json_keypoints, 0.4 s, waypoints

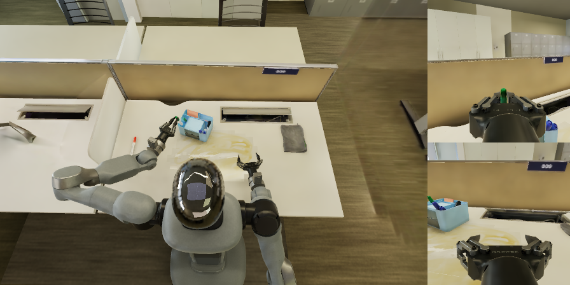R 419 -225 101, 95 13 -28, 14 -99 0, 102. L 570 187 236, 91 -40 -5, -41 -91 -4, 16. Camera -167 -44 1301, 48 1 -88, 2 -100 0
{"right": {"points": [304.8, -241.1, 135.2, 410.1, -164.7, 101.0, 427.3, -285.3, 101.1]}, "left": {"points": [460.8, 235.4, 242.6, 563.0, 170.4, 235.5, 577.7, 203.5, 237.1]}}

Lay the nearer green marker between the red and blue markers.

{"left": {"points": [459.7, 233.1, 244.5, 564.9, 175.0, 238.0, 573.1, 193.2, 238.7]}}
